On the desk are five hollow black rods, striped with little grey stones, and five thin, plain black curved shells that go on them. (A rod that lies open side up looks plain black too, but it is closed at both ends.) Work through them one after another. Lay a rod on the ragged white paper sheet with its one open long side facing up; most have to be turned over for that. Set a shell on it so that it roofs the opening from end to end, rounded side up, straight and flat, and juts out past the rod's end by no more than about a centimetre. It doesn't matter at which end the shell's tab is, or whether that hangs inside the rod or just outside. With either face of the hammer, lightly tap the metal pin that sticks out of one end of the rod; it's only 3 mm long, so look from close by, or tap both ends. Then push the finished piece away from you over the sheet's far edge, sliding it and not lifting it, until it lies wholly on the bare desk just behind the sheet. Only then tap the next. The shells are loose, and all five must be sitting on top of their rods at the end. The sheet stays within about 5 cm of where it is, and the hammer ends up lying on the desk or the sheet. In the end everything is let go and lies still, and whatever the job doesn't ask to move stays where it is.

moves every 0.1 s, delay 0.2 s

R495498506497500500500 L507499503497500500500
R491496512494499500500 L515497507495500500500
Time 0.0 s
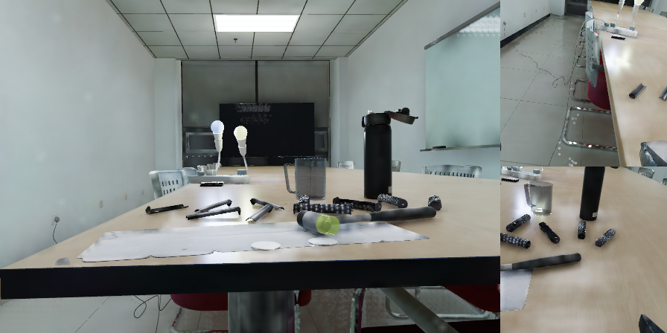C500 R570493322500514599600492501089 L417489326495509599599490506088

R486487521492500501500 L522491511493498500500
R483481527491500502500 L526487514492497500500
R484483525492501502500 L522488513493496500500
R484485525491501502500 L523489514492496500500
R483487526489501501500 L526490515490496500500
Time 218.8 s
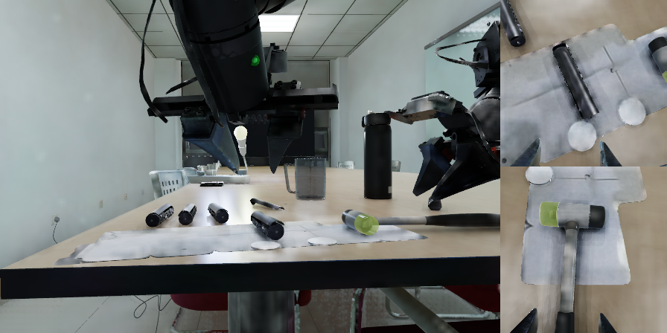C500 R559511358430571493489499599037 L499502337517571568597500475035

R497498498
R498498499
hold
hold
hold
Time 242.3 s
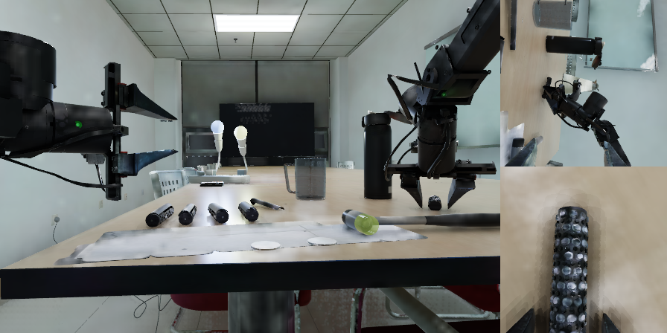C500 R589522403529582550586500450041 L472490365574501568499400502041

L502498496501502499500
L502497496502503499500
L502497496502502499500
L502497496
L502498496
L502498497
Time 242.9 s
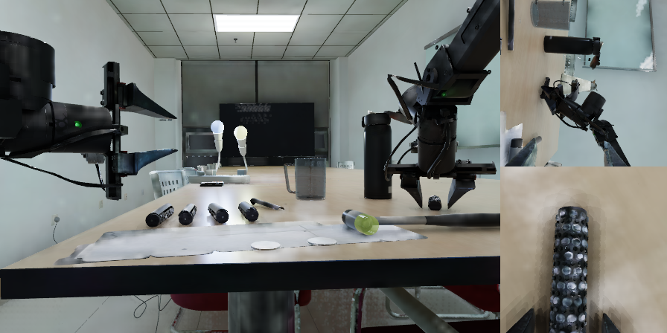C500 R589522403529582550586500450041 L472490365574500568499400502041

L502498497
L501498497
L501497497
L502497497
R500500500500500500460 L502497497
R500500500500500500460 L501497497
R500500500500500500474 L501497497
R500500500500500500481 L502497497
R500500500500500500481 L502497497
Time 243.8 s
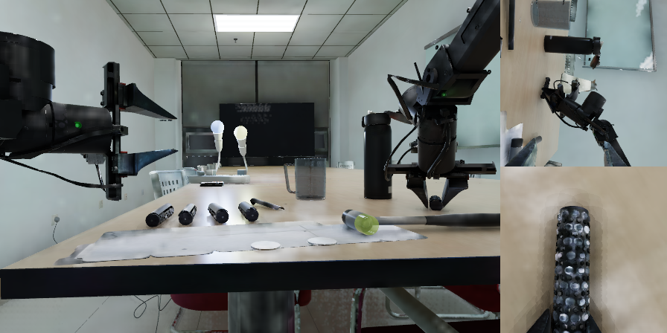C500 R589522403529582550586500450021 L472490365574500568499400502041

R500500500500500500481 L501497497
R500491500 L502497497
R499481500 L503497498
R492471497500499504490 L505497499
R484463494502498507490 L506497501
R473468489504496513490 L506498501
R465477487504495516490 L506499501
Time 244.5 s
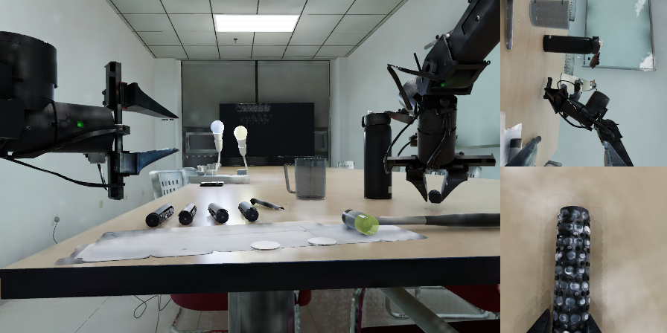C500 R587517402526583549587502450021 L473490365574500567498400501041

R472488490503496513490 L505499500
R472489490503496513490 L505499501
R468488489504496516490 L505499501
R472487492505496514490 L505499500
R470486492505496514490 L505499500
